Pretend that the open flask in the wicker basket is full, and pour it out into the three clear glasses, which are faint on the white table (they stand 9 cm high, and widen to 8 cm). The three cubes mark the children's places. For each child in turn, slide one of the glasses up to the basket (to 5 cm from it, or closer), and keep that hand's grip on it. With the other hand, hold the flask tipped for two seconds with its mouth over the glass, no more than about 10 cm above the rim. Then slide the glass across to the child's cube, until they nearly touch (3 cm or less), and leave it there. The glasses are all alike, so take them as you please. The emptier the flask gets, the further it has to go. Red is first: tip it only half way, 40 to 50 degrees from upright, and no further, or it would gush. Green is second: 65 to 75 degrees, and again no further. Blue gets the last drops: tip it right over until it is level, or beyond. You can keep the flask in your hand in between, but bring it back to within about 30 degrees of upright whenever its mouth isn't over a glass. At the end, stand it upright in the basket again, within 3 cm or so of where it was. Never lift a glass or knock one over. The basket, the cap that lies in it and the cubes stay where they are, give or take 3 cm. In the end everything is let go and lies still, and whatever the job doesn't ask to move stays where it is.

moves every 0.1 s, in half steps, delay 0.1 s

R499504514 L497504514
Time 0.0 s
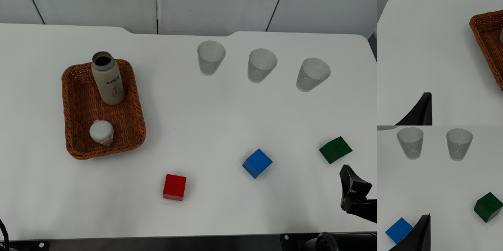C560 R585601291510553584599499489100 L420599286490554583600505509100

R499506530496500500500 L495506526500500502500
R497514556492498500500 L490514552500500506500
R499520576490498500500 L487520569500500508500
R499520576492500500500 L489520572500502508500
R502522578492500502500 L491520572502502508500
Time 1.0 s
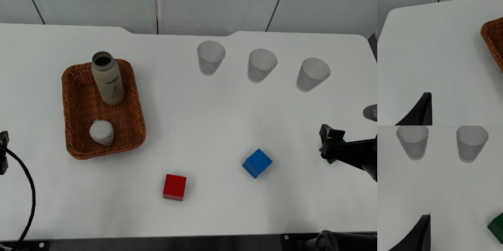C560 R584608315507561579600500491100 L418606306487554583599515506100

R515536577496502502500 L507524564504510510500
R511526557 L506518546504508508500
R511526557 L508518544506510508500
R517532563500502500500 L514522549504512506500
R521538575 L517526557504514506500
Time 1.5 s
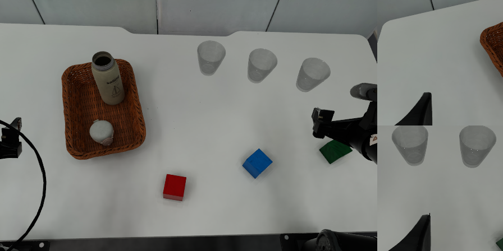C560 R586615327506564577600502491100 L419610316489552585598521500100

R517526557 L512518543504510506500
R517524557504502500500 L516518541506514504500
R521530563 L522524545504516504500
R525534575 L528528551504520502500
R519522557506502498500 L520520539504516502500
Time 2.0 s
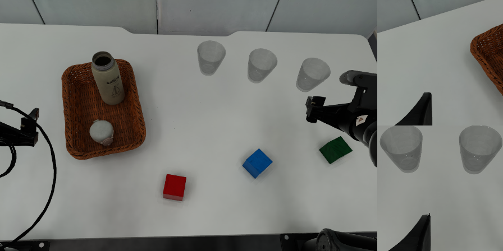C560 R589623340506565576599503489100 L423615326496550586597524490100

R522526555506502498500 L526520537504518496500
R525532561506504498500 L532528542502520492500
R529542571506504498500 L540532548502524490500
R524528553506504496500 L530520535504518492500
R524528551508504496500 L528516535504518490500
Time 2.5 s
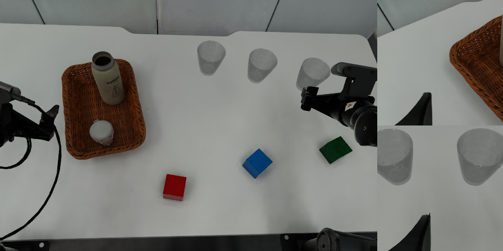C560 R593632351507564577599503488100 L429623334510551586594523476100

R527536557508506496500 L530514539507520488500
R531546567510506496500 L538520546505524486500
R526532549508506496500 L529512533505518488500
R526532547510504494500 L528512535505518484500
R526534549510504494500 L530518537505520482500
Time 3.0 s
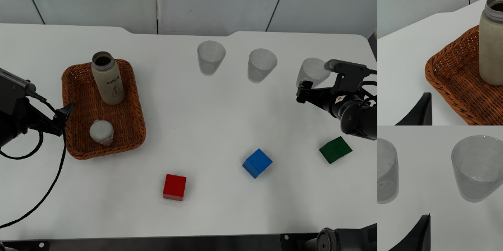C560 R596640362510561579599502485100 L435627340525548584591517463100

R526536549508504494500 L532518538505522482500
R521520531506504496500 L531516533505522482500
R513506515504504496500 L527514529505520482500
R510500506 L523514525505518482500
R508500504 L519510523505514484500
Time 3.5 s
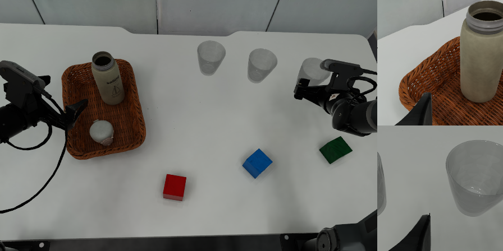C560 R599645368513558581599501483100 L441632347543544579586508450100

R506500504 L511504515504510490500
R504500504 L507504512504508490500
R504500504 L507504512504508490500
L509506514502510490500
L509506514504510490500
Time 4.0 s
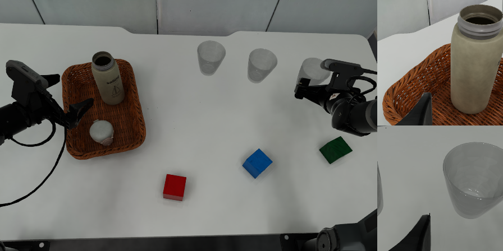C560 R600645369514557581599500483100 L444634349552539576582503443100

L507506514504510490500
L506504510502506492500
L502500506
hold
L498498502
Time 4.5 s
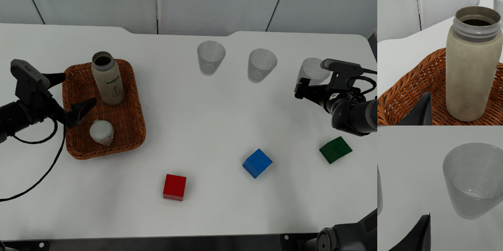C560 R600645369514557581599500483100 L445636351557536574579501439100

L498498504
L498498504
hold
hold
hold
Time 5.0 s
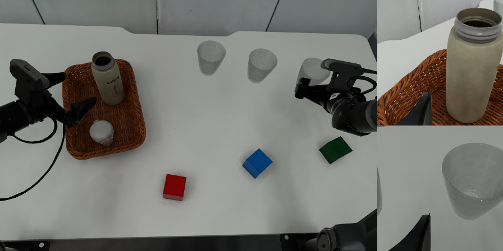C560 R600645369514557581599500483100 L445636351557535574579500439100

hold
hold
R502504508 L506502506
R503508514 L511504513
R507520532 L525512529
R510530546 L538518544
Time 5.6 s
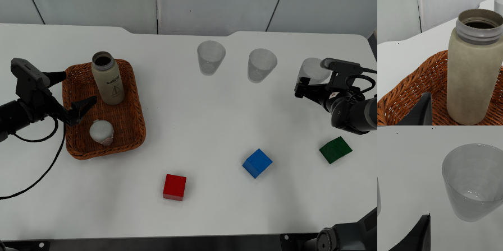C560 R600646371514557581599500483100 L446636352558535574579500439100

R511536557 L542524554
R510534554 L538524552
R508530546 L532524544
R505522532 L523518531
R503518526 L519516527
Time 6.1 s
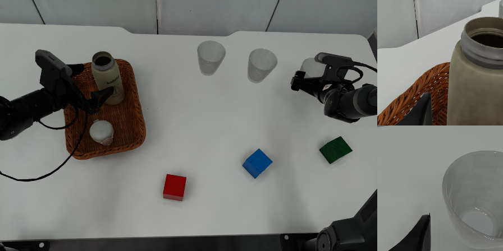C560 R603654381514557581598500483100 L454640362558534574579499439100

R503514522 L517514523
R501514520 L515514521
R501512516 L513512517
R499512512 L509510512
R498512510 L509510512
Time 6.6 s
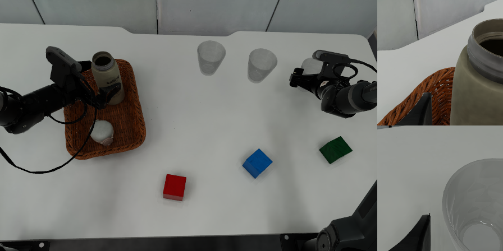C560 R604656386514556582598500483100 L457642366558534574579499439100

R498514510 L511510513
R498514510 L511510515
R498512506 L508508510
R496508502 L504506504
R494506498 L502504502
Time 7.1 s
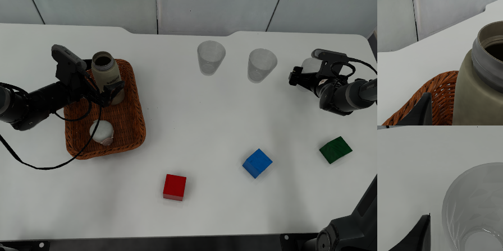C560 R604658389515556582598500482100 L459643369558534574579499439100

R494504498498498502460 L502504500500498502460
R494504498498498502460 L502504500500498502460
R494504498498498502460 L504504500500498502460
R496504496498498500460 L502504500500500502460
R496504498498498500460 L502504498500500502460
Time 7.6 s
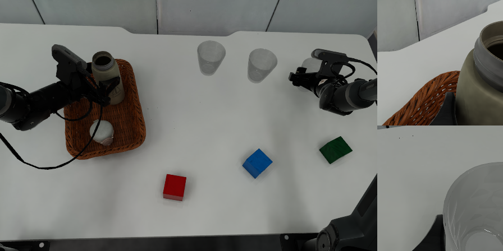C560 R604658389514556582598500482079 L459643369557534575580499440066

R496504498498498500460 L502504498500500502460
R496504498 L502504498
R498504498 L502504498
R498504496 L500504498
R498504496 L498504498
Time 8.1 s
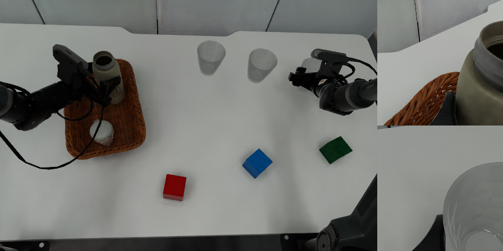C560 R604658389514556582599500483079 L459643369557534575580500440066

R498504498
R500502498
R500502498
R500502498
R500502498
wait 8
R490502492 L500492498
R481502485500496502490 L500482498500502500490
R457500470500492502490 L500456496
R438500459500486500490 L500430498500504500490
R422500454502482500490 L502404500504506496490
R414500454502480500490 L506380508510508494490
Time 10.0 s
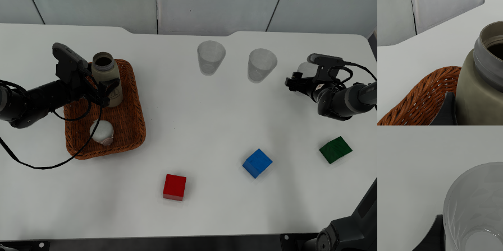C560 R599658383510557582599500487079 L459641367557540572579499438066

R434500465502484500490 L507390512512506493490
R431500467502484500490 L513388513514508493490
R428500463502482500490 L520382511514510493490
R437500469502484500490 L520392511514510493490
R435500469502482500490 L544404508518512491490
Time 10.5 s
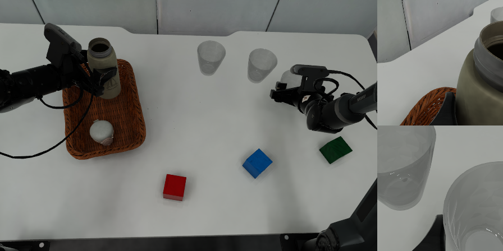C560 R585658375501557582600500499079 L460628366560541569575499434066

R431500467502480500490 L568416503522516491490
R435500469502480500490 L572424503522516491490
R431500467502480500490 L580430502525516489490
R429500467500480500490 L586436504527516489490
R433500467500480502490 L584442504529514487490
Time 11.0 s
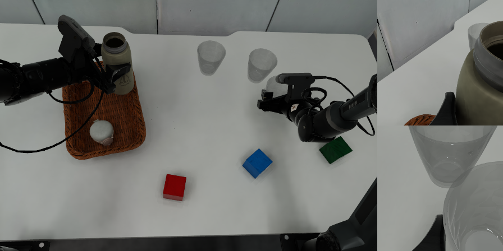C560 R573658369491557582599500511079 L471623364567537565569502428066

R431500467502478500490 L586458500527516487490
R428500465502476500490 L588468496525516489490
R431500467502478500490 L580470496523516489490
R429500467502478500490 L573484489522516493490
R429500467502476500490 L565494487520514495490
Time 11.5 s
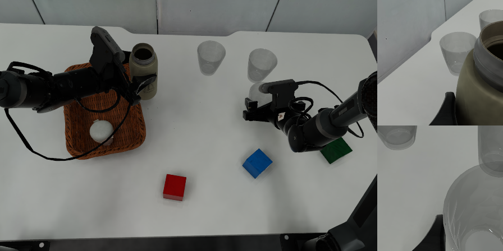C560 R561658363480557580597500525079 L486627361573534560561508421066

R433500469502478502490 L557498487518514495490
R428500465502476502490 L545504482516512497490
R420500462500472500490 L537510480514512499490
R433500469500478500490 L529498485514508497490
R431500467502476500490 L522478497512504493490
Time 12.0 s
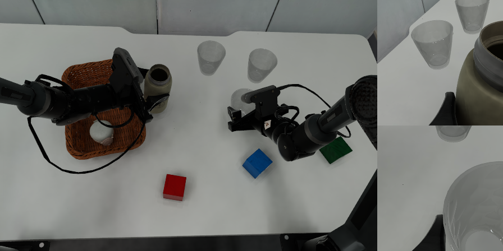C560 R547658357467557575592500540079 L493637355576537554553515416066

R426500465502474500490 L518460505513502489490
R435500469502478502490 L518450511513502487490
R431500467502476502490 L516452511513502487490
R426500465502474500490 L516450511513502487490
R437500469502478500490 L516450511511502486490
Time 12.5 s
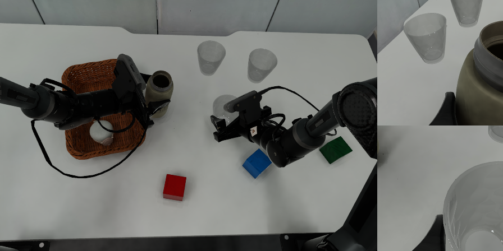C560 R534658351456557569584500554079 L494639354576538553551516416066

R431500469502476500490 L514456511511500488490
R425500467500474502490 L510464510508500490490
R435500473502478502490 L506474508506500494490
R431500471502478502490 L502486504
R423500468502476502490 L500496502
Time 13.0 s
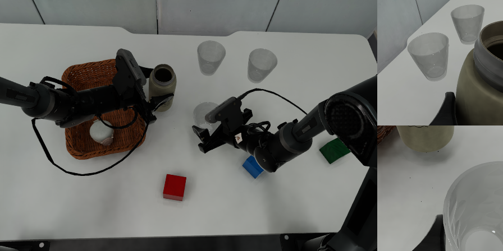C560 R522658344445557562575500566079 L496634355578531554552517416066

R433500473500480500490
R437500475500480500490
R441500477500482502490
R443500475502482502490
R451500478502486502490
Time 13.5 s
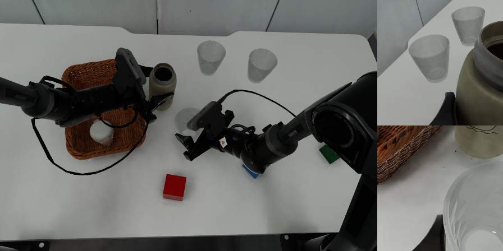C560 R510658339438557554565500576079 L496634355578531554552517416066

R457500482502488502490
R463500486500490502490
R468500489500492502490
R472500489500492502490
R472500489502492502490
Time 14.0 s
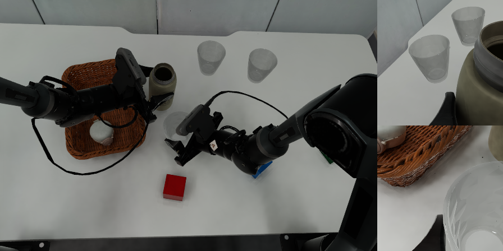C560 R504658336434557549560500580079 L496634355578531554552517416066

R472500491502492502490
R472500491502492502490
R476500491502494502490
R482500493
R486500495
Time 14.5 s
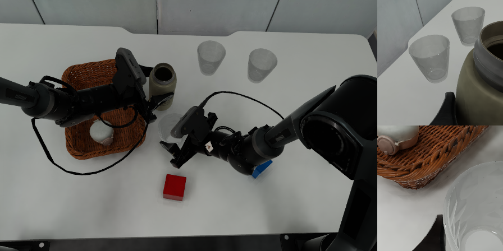C560 R500658334432557547557500582079 L496634355578531554552517416066

R490500498
R490500498
R490500498
R492500500
R496500502
hold
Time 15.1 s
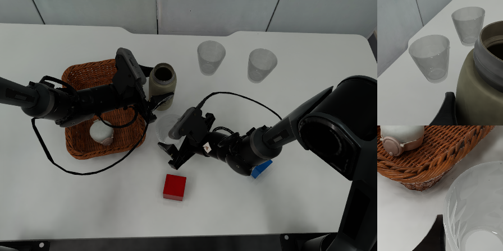C560 R499658334432556546556500583079 L496634355578531554552517416066

hold
L500502496504502502490
L500504492508504504490
L503508482516512509490
L505512470523516513490
L506516464527520517490
L506518464525520519490
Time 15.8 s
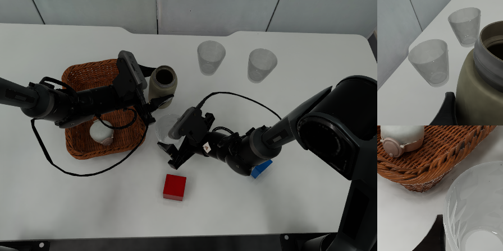C560 R499658334431556546556500583079 L496634354579529553546528416066

L506518466521518517490
L507516470521518517490
L509516470523518519490
L509514474521516519490
L507514478523514523490
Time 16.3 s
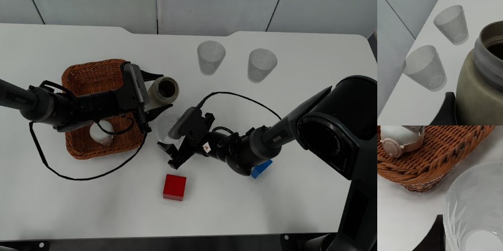C560 R499658334431556546556500583079 L497635350581530550532547418066

L505516482527514527490
L503512486527514527490
L500508490527512525490
L500506492519510519490
L500504494515508513490
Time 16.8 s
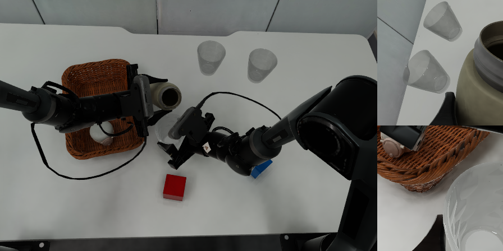C560 R499658334431556546556500583079 L498638349580535549516566426066

L500502494508504506490
L500500494504504504490
L500500494
L500500494
L500500494
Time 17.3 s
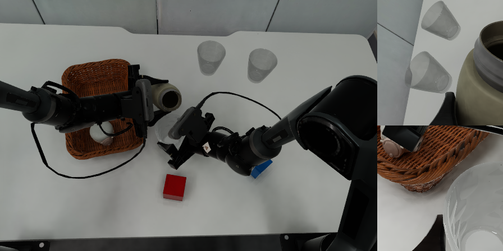C560 R499658334431556546556500583079 L497638348580535548512569429066

L500500496
L500502496
L500502496
hold
hold
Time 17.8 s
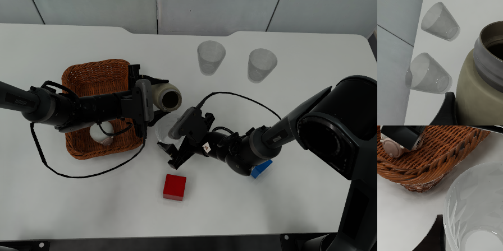C560 R499658334431556546556500583079 L498638348580536548511570429066

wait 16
L500500500496498496490
L500500498492496494490
L500500496483494485490
L500496496475490477490
L500492502467486470490
L496492508465484468490
R508500492 L491494518464480466490
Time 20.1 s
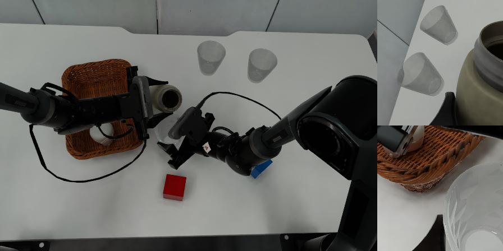C560 R499658334431556546556500583079 L498637347582534547521558421066

R519500487500498500490 L489492526464478466490
R541500472498494500490 L486490533461476468490
R562500457498490498490 L486486541463474470490
R574498449500488498490 L488484543467476472490
R577498443500486498490 L490486544471476477490
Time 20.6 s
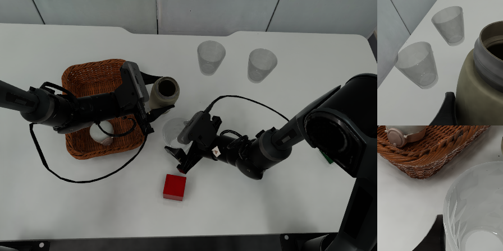C560 R505657331430556544553500585079 L497635350581530550541531414066

R556496455500488498490 L490492536479482485490
R552498450500484498490 L491496526488488491490
R555498442500482498490 L491498520494492496490
R546498448500484500490 L493498516498494496490
R539498436500478498490 L493496516500494498490
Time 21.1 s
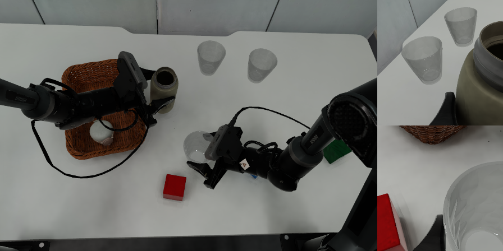C560 R518658322426556538546500589079 L497634353579531553549518415066

R533498425500472498490 L493496516
R525498433500474498490 L493496516
R509498432502472500490 L495496512
R497498438502470500490 L498498508
R493498440502470500490 L498502504
